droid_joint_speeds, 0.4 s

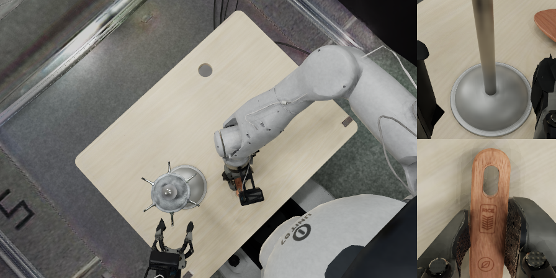R joints -4 -80 -46 -82 -71 -40 -9, 220 -12 35, -44 24 -87, 49 87 0, 23. L joints 127 -57 -94 -112 84 -35 24, 272 195 207, 65 -74 -18, -76 -65 -5, 65. Camera 298 52 1082, 9 -9 -99, -69 -72 0

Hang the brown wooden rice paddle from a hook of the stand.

[0.14, 0.01, -0.04, -0.13, 0.10, 0.02, 0.03, 1.00, 0.00, 0.00, 0.00, 0.00, 0.00, 0.00, 0.00, 0.45]
